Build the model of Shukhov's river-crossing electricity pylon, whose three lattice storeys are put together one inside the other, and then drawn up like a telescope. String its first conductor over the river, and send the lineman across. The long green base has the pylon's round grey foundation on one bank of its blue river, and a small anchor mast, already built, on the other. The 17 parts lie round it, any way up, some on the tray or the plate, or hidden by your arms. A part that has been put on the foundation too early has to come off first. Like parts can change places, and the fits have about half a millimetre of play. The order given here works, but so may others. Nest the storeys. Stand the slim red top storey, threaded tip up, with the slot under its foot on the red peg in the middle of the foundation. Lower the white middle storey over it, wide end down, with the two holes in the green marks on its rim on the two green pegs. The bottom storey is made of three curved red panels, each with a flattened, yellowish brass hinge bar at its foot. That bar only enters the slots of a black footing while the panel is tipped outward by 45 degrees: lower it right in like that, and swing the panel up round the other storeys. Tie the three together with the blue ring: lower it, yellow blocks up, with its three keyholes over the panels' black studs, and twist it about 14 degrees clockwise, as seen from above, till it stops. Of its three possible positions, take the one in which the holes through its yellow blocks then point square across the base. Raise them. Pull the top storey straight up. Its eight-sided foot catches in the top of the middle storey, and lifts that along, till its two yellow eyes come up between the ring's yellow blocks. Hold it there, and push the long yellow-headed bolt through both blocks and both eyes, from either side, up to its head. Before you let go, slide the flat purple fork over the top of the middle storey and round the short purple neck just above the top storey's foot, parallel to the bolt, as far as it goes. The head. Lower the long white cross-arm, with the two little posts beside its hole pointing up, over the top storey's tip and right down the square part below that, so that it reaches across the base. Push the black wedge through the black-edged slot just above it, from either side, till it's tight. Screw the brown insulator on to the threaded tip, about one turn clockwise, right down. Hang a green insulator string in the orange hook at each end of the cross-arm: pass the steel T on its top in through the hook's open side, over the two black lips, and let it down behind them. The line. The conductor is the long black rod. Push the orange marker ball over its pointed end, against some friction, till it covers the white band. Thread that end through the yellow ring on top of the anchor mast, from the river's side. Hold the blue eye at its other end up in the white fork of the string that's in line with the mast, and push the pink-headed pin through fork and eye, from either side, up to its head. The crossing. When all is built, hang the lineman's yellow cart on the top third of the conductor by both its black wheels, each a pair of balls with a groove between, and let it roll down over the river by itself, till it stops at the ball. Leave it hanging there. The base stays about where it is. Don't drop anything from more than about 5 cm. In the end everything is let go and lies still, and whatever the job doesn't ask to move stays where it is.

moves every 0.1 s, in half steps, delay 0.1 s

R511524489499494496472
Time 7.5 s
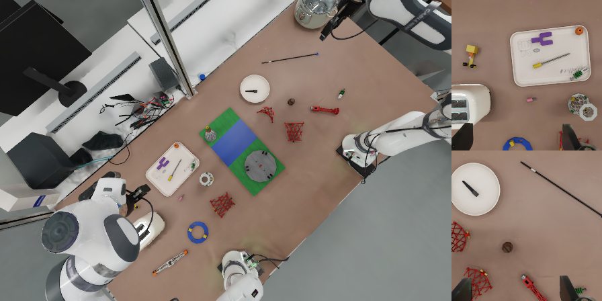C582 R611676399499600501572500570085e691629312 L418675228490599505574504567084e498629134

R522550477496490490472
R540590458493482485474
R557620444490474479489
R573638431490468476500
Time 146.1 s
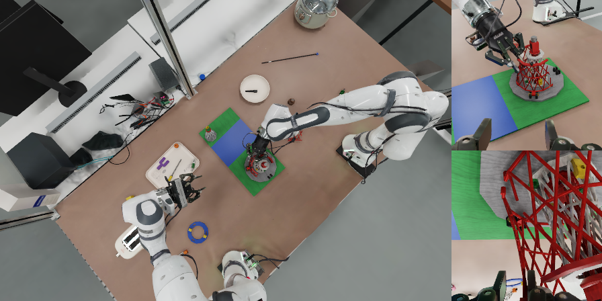C582 R537764269467563430584486448023e651649311 L473729242579553532533507406054e492633145

R533488501
R538488501
R535472504496500499500
R531458505
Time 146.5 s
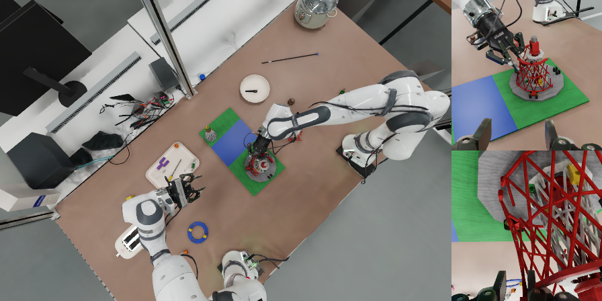C582 R539765270467563430584486448023e652648311 L473729242579553532533507406054e492633145

R524440510
R519426512
R502418518
R489414520
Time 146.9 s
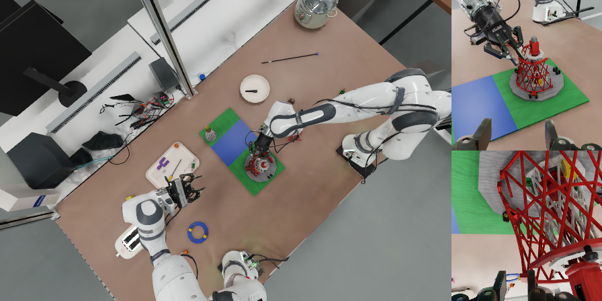C582 R540757271466561429585488448023e655645310 L473729242579553532533507406054e492633145

R481422523498500493500
R472428523498500493500
R478450517498500493500
R487470510498500493500
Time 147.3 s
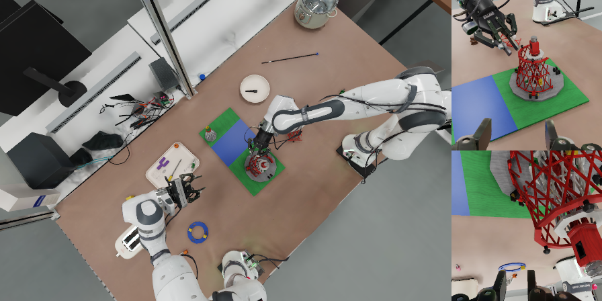C582 R537748274465562429585488448023e658643310 L473729242579553532533507406054e492633145

R497486506498500493500
R503492503498500493500
R503492503498500493500
R503492503498500493500
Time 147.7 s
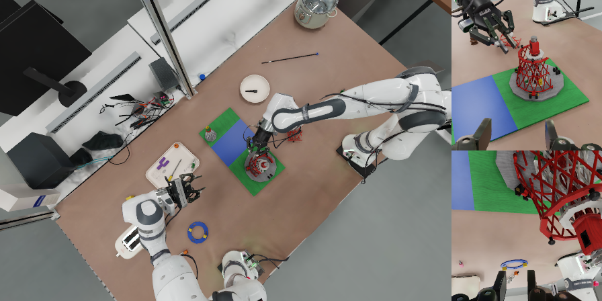C582 R536746274466562429585488448023e658643310 L473729242579553532533507406054e492633145

R503492503498500493500
R500492503
R500496500
hold
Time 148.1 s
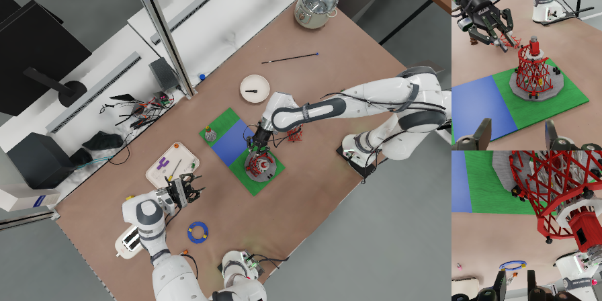C582 R536745275467562429584485448023e658643310 L473729242579553532533507406054e492633145

hold
hold
hold
hold
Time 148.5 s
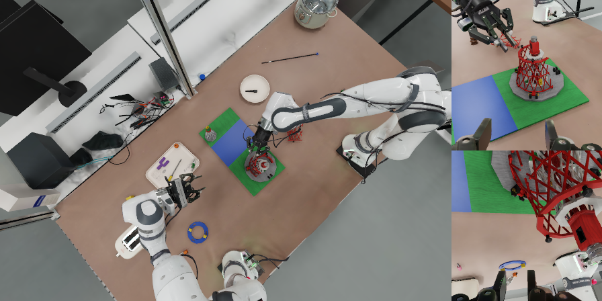C582 R536746275468562429584484448023e658643310 L473729242579553532533507406054e492633145

hold
hold
R517506522504494493510
R535512542510486484510
R560520573517476471509
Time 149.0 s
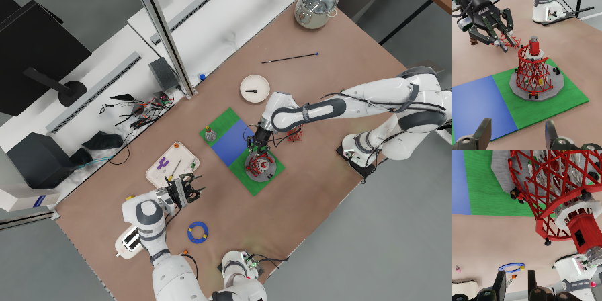C582 R538747277472565429585483450032e658643311 L473729242579553532533507406054e492633145

R576524594519470463500
R588528610523464456500
R589532617523462453500
R588540619523460450500
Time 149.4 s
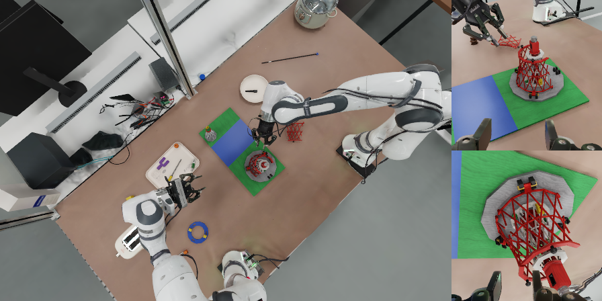C582 R554750293500578437588470463032e657644313 L473729242579553532533507406054e492633145

R582546616523460450500
R578552615525460449500
R577554613525460449500
R567552601521462453500
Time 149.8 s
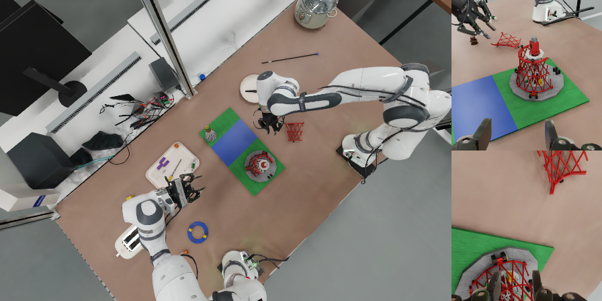C582 R571755313534581453583451474032e652649316 L473729242579553532533507406054e492633145

R558548590519466457500
R542540569514472466500
R531534555509476473500
R513524530503484483500
